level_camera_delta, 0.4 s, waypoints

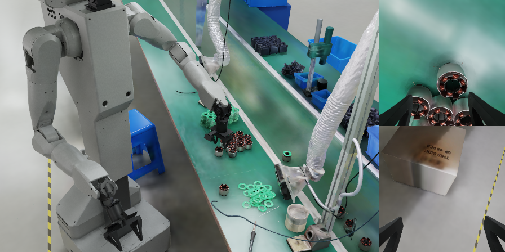R -211 1161 953, 48 59 -65, -71 -18 -68, 89. L 159 1234 1638, -1 100 0, -71 0 71, 60. Base. Camera 1317, 0 56 83, 100 0 0

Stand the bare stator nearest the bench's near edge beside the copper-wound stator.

R500500500500500500500 L499503514501503500501 B500500500
